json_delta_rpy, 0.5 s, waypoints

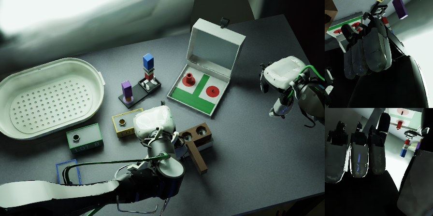R 393 -290 97, 14 54 -83, -99 14 -8, 51, tips 41 111 70, 45 35 76, 24 75 5, 38 73 -10, 51 70 -25. L 384 -14 82, 6 -72 -69, 100 7 1, 51, tips 33 -107 77, 36 -31 80, 22 -73 12, 37 -72 -1, 51 -71 -14. Camera -18 164 1008, 46 -17 -87, -35 -94 0

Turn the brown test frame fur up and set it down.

{"right": {"position": {"x": -2.3, "y": 3.8, "z": -1.2}, "rotation": {"roll": 0.4, "pitch": 0.2, "yaw": 0.2}, "grip": 0.56, "thumb": {"thumb_x": 0.0, "thumb_y": -0.2, "thumb_z": 0.0}, "index": {"index_x": 0.1, "index_y": 0.7, "index_z": -0.1}, "ring": {"ring_x": 0.0, "ring_y": 0.0, "ring_z": 0.1}}, "left": {"position": {"x": 0.1, "y": 0.9, "z": -19.9}, "rotation": {"roll": 0.2, "pitch": 0.2, "yaw": -0.2}, "grip": 0.59, "thumb": {"thumb_x": 0.0, "thumb_y": 0.1, "thumb_z": 0.0}, "index": {"index_x": 0.0, "index_y": -0.1, "index_z": 0.0}}}
